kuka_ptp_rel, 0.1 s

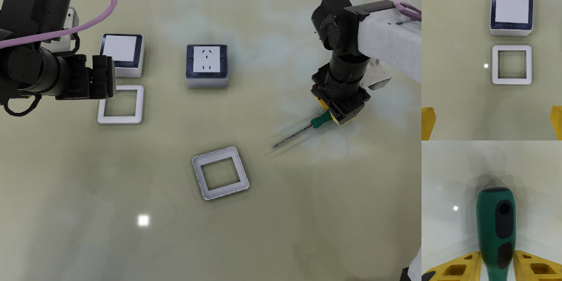R joints 12 118 84 -58 6 73, 368 -246 29, -1 -10 -99, -87 -49 6, 26. L joints -19 87 75 -51 -9 -17, 353 212 177, 47 0 -88, 0 -100 0, 94. Camera -22 4 730, 43 -1 -90, -3 -100 0

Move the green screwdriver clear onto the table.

R: PTP_REL {A1 0.02, A2 0.40, A3 -0.26, A4 0.52, A5 -0.06, A6 0.20}
R: GRIP(8.3)
L: GRIP(94.4)
